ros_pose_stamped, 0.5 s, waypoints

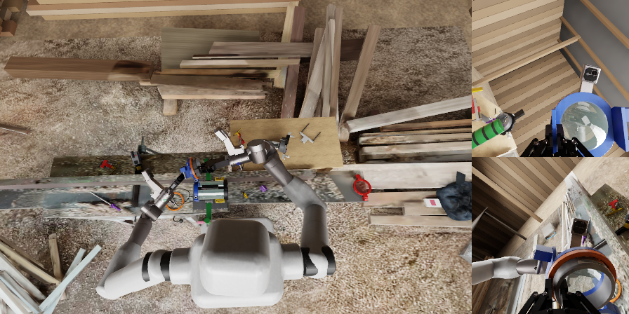R 346 150 338, -22 96 -17, 66 2 -75, 10. L 375 197 260, 62 -69 37, -47 4 88, 5. Camera 55 -8 1349, 32 0 -95, -3 -100 -1
right_pose: {position: {x: 0.3460, y: 0.1499, z: 0.3383}, orientation: {x: -0.685, y: -0.343, z: -0.151, w: 0.624}}
right_gripper: {position: 0.0104}
left_pose: {position: {x: 0.3746, y: 0.1970, z: 0.2603}, orientation: {x: 0.550, y: 0.113, z: 0.418, w: 0.714}}
left_gripper: {position: 0.0050}

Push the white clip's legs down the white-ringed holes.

right_pose: {position: {x: 0.3471, y: 0.1413, z: 0.3403}, orientation: {x: -0.685, y: -0.343, z: -0.150, w: 0.624}}
right_gripper: {position: 0.0242}
left_pose: {position: {x: 0.3748, y: 0.1971, z: 0.2604}, orientation: {x: 0.550, y: 0.112, z: 0.418, w: 0.715}}
left_gripper: {position: 0.0000}
